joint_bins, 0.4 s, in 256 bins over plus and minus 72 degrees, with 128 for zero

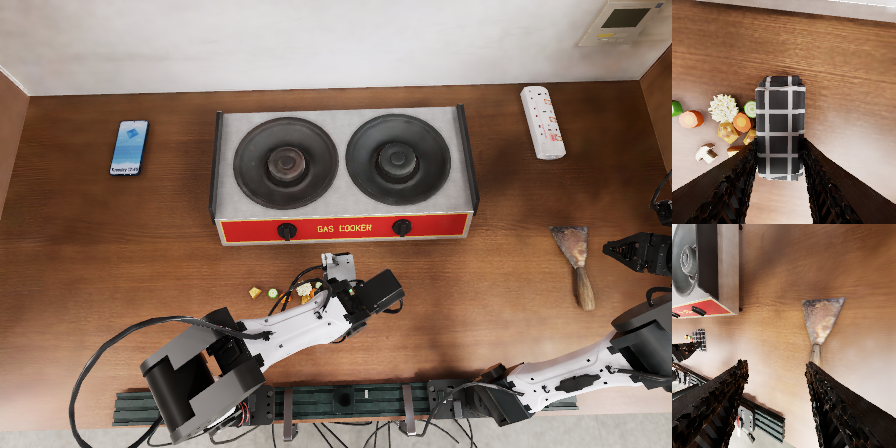R joints -62 116 101 -89 -34 -60, 245 -503 163, 40 43 -81, 1 -88 -47, 54. L joints -60 99 53 -37 -20 -65, 202 18 32, 34 8 -94, 11 -99 -4, 45. Camera 31 23 899, 36 -1 -93, -3 -100 -1

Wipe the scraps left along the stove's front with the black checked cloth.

128 128 128 128 128 128 147 142 111 109 134 131 142 0
